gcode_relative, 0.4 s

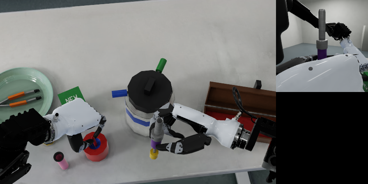R 316 12 229, -37 92 9, 93 37 1, 17, tips -26 119 184, -32 163 205, -38 125 157, -59 130 148, -79 136 140. L 383 145 90, -23 -26 -94, 76 -65 0, 6, tips 10 124 195, 12 164 201, 23 127 151, 45 133 145, 66 138 140. Camera 82 64 888, 47 -4 -88, -8 -100 0

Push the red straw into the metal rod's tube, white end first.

T1 G91 G1 X0.0 Y0.0 Z0.0 A0.0 B0.0 C0.0 S0.3
T2 G91 G1 X-0.3 Y0.2 Z20.2 A0.0 B0.0 C0.0 S0.0
